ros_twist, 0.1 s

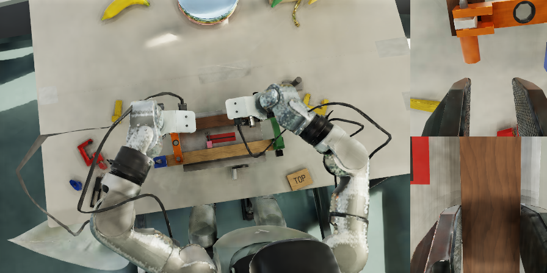R 338 -15 83, -2 42 -91, 100 5 1, 30. L 307 197 156, 2 1 -100, -100 2 -2, 23. Camera 176 101 833, 16 -2 -99, -10 -99 0

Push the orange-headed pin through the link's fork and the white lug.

right_twist: {linear: {x: 0.000, y: 0.000, z: 0.000}, angular: {x: 0.00, y: 0.00, z: 0.00}}
right_gripper: {position: 0.000}
left_twist: {linear: {x: -0.073, y: -0.010, z: 0.018}, angular: {x: 0.07, y: -0.03, z: -0.68}}
left_gripper: {position: 0.024}
